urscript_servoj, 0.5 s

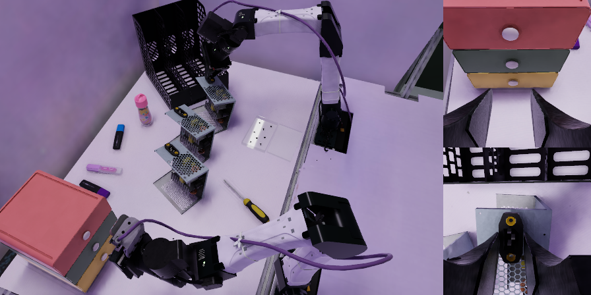R joints 12 104 96 -50 20 52, 443 -241 173, 56 -23 -80, -64 -73 -24, 24. L joints 27 79 44 23 31 6, 404 421 201, 98 -7 -18, -7 -100 0, 38. Camera 84 595 942, 21 -57 -80, -94 -35 0
servoj([0.2100, 1.8222, 1.6728, -0.8646, 0.3431, 0.9079]) # right
rq_move(180) # right
servoj([0.4782, 1.3766, 0.7636, 0.3995, 0.5481, 0.1043]) # left
rq_move(137) # left

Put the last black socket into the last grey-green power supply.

servoj([0.2131, 1.8341, 1.6465, -0.8424, 0.3483, 0.9193]) # right
rq_move(200) # right
rq_move(138) # left
